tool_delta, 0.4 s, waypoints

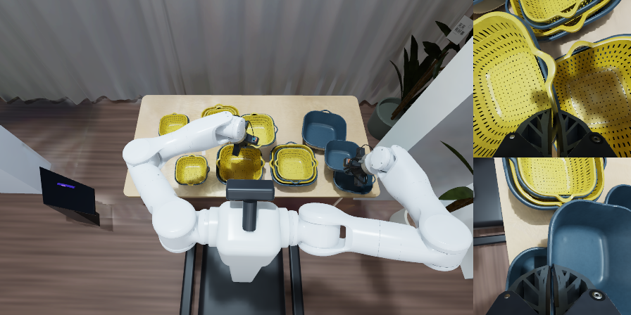R 461 1065 500, -21 93 30, 16 -27 95, 2. L 39 1066 623, 27 93 24, -31 32 -89, 4. Camera 1240, 0 89 46, 100 0 0

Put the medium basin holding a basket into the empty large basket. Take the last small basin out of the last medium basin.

R627569553503506492498 L480633450499501505496
